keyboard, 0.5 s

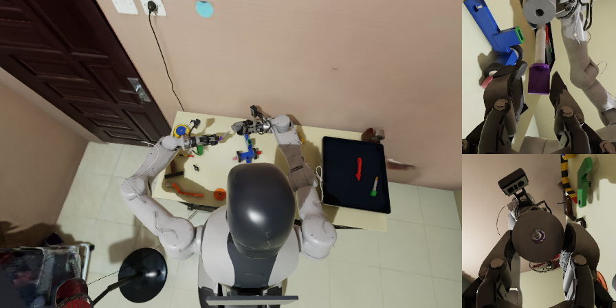R 25 1060 543, -98 18 7, 16 97 -20, 52. L -85 1055 472, 97 15 20, 20 -96 -21, 24. Camera 1227, -1 94 34, 100 1 0

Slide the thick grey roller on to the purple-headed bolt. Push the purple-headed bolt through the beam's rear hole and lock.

R> a8 f1 s4 q1 x41 L> x24
